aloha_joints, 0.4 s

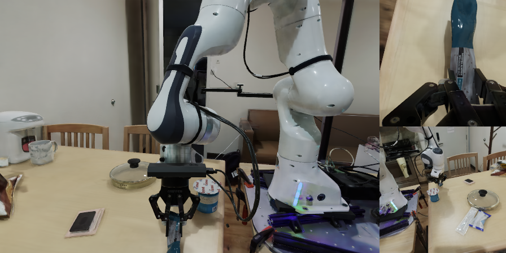R joints 13 17 13 -150 68 161 40, 349 201 40, -7 37 -93, 98 17 0, 29. Camera 252 618 420, 14 -96 -23, -99 -15 2
[0.233, 0.294, 0.228, -2.621, 1.192, 2.813, 0.704, 0.33]

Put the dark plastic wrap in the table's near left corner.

[0.231, 0.367, 0.245, -2.572, 1.251, 2.844, 0.644, 0.00]
